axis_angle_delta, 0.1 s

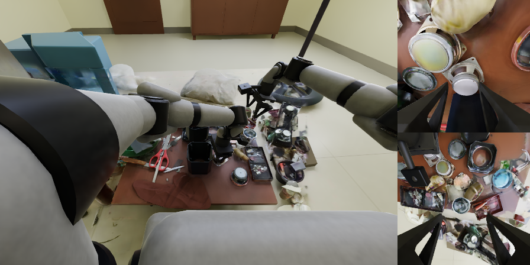R 600 -177 173, -5 26 -97, 99 16 0, 77. L 462 -28 28, -1 9 -100, -98 -21 -1, 53. Base. Camera 66 62 578, 70 0 -72, 0 -100 1

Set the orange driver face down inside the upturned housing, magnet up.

right position: 0.0 0.0 0.0; gripper: 7.8
left position: 0.1 -0.1 0.0; rotation: 0.89 -0.38 0.24 0.2; gripper: 2.8
